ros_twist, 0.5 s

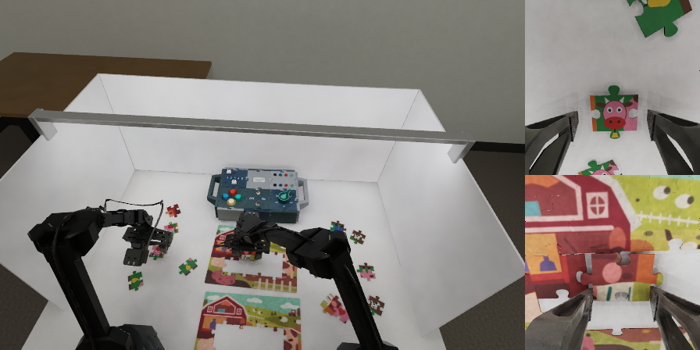R 341 28 22, -1 -2 -100, -7 -100 2, 49. L 339 354 28, 2 0 -100, 6 100 1, 66. Camera -102 -35 935, 68 3 -74, 7 -100 2

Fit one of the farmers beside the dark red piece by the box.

right_twist: {linear: {x: -0.001, y: -0.001, z: 0.000}, angular: {x: 0.00, y: 0.00, z: 0.00}}
right_gripper: {position: 0.038}
left_twist: {linear: {x: 0.000, y: 0.000, z: -0.001}, angular: {x: 0.00, y: 0.00, z: -0.01}}
left_gripper: {position: 0.067}
